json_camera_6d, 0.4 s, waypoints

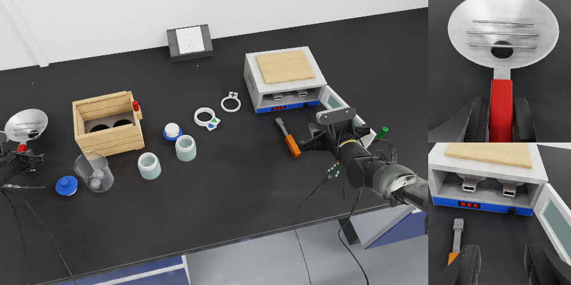R 272 -43 827, -10 -45 89, 96 -28 -3, 33. L -503 32 863, -13 -29 95, 99 -13 9, 16. Camera 778, 0 -57 -82
{"right": {"position": [0.272, -0.043, 0.827], "rotation": [-0.261, -0.847, -0.464, 0.960, -0.280, -0.030], "gripper": 0.033}, "left": {"position": [-0.503, 0.032, 0.863], "rotation": [-0.094, -0.948, -0.304, 0.988, -0.128, 0.092], "gripper": 0.016}}

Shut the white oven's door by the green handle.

{"right": {"position": [0.361, -0.064, 0.785], "rotation": [-0.367, -0.901, -0.233, 0.930, -0.353, -0.101], "gripper": 0.034}, "left": {"position": [-0.501, 0.032, 0.865], "rotation": [-0.100, -0.950, -0.296, 0.989, -0.127, 0.076], "gripper": 0.000}}
